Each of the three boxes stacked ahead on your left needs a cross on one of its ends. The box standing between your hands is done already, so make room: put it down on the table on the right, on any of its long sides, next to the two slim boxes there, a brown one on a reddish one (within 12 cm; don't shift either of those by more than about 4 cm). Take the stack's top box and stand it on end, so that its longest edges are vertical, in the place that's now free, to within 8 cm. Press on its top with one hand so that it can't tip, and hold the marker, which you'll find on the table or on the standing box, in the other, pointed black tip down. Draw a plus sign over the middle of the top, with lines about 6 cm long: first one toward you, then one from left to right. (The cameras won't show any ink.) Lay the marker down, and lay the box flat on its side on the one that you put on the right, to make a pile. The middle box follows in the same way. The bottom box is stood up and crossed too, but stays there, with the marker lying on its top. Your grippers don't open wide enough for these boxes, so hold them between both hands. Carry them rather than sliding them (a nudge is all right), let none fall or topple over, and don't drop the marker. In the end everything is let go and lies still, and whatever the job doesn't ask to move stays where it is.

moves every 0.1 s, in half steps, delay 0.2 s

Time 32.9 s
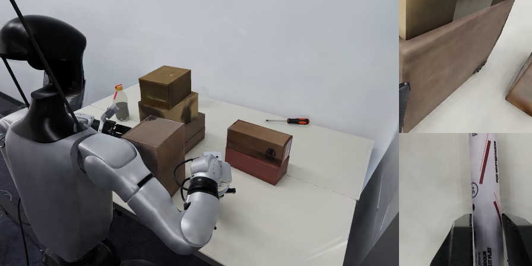C531 R506638402491581558599501514015e496602338 L448624452595531503511476404082e379614415

R439516495500484502490
R449514496500486500490
R457512497500490502490
R469510496500492500490
R484514498
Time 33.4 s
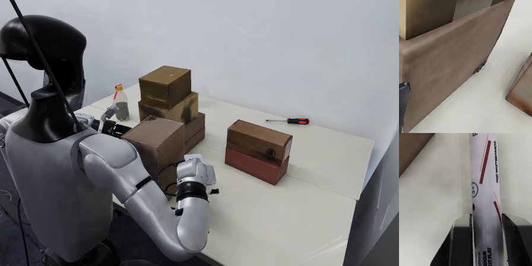C531 R494640402485581556597501525015e494603336 L448624452595531503511476404082e379614415

R490518499
R494520501500498500490
R498522498
R498522498
R498522498
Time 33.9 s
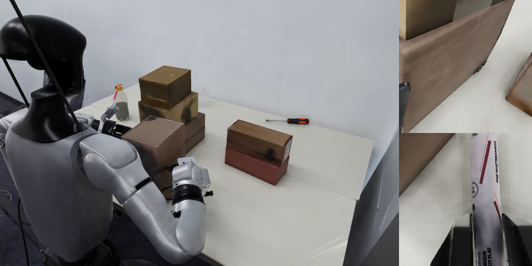C531 R492643401483581556596501528015e493604335 L448624452595531503511476404082e379614415

R498516498
R498510498
R500506500
R500504500
R500504500
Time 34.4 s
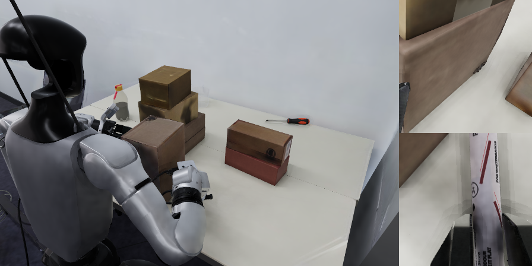C531 R492645401483582555596500528015e492604335 L448624452595531503511476404082e379614415

hold
hold
hold
hold
hold
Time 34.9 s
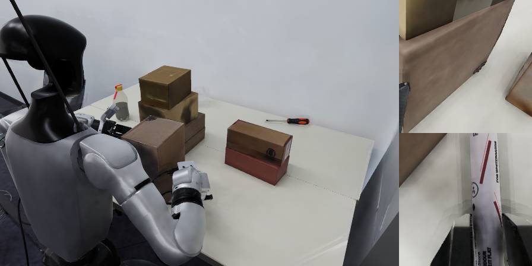C531 R492645401483582556596501528015e492604335 L448624452595531503511476404082e379614415

R498502500500498500526
R500500500500498500526
R500500500500500500521
hold
hold
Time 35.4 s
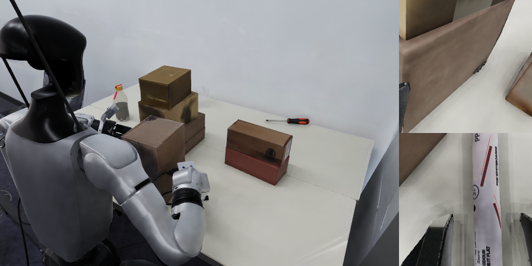C531 R492645401483581556596501528039e492604335 L448624452595531503511476404082e379614415

hold
hold
R498488500
R500476500
R500460500
R500452500
